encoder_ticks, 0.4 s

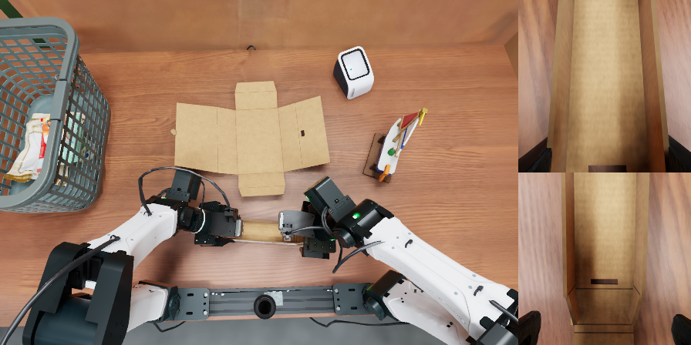R joints 36 73 35 -42 -14 -47, 156 -86 48, 3 32 -95, 100 -10 0, 79. L joints -12 87 28 -26 37 80, 172 101 14, -6 -62 -78, -100 10 0, 53. Camera 60 30 793, 33 -1 -95, -3 -100 0
2452,2875,2447,1566,1887,1514,79,1914,3039,2371,1751,2471,2956,53

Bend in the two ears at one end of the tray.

2457,2902,2405,1632,1896,1517,80,1910,3038,2366,1751,2448,2954,50
